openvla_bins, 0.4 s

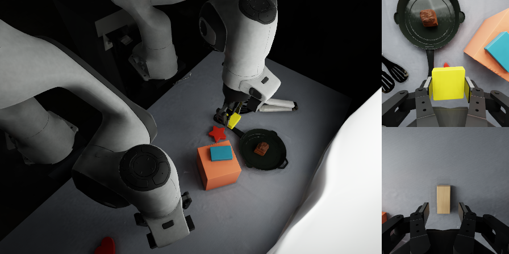R -63 231 600, 0 53 84, -92 34 -21, 47. L 118 -33 676, 0 54 84, -66 63 -41, 46. Camera 701, 0 -53 -84

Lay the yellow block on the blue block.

128 128 128 128 128 128 142 115 159 102 128 128 128 18
